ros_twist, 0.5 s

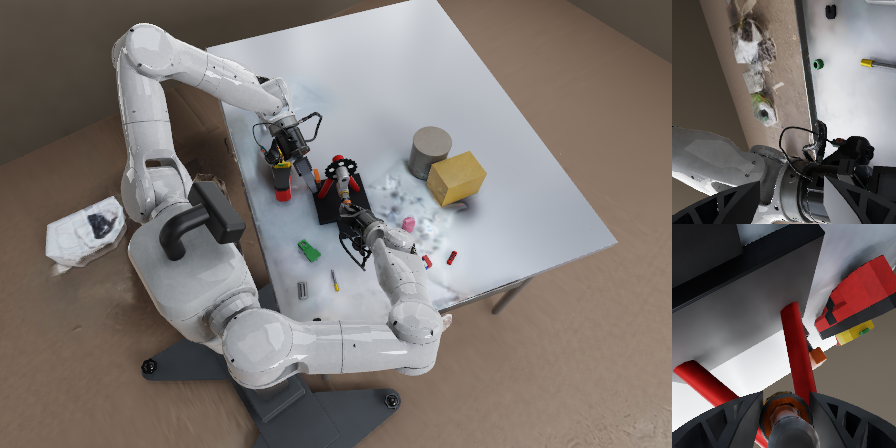R 437 96 112, 10 90 -42, -80 33 51, 26. L 333 114 266, -10 -86 -50, 29 45 -84, 42. Camera -6 -449 1199, 30 41 -86, 81 -59 0

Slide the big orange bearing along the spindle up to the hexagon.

right_twist: {linear: {x: 0.005, y: 0.008, z: 0.000}, angular: {x: 0.00, y: 0.00, z: 0.00}}
right_gripper: {position: 0.000}
left_twist: {linear: {x: 0.000, y: 0.000, z: 0.000}, angular: {x: 0.00, y: 0.00, z: 0.00}}
left_gripper: {position: 0.043}
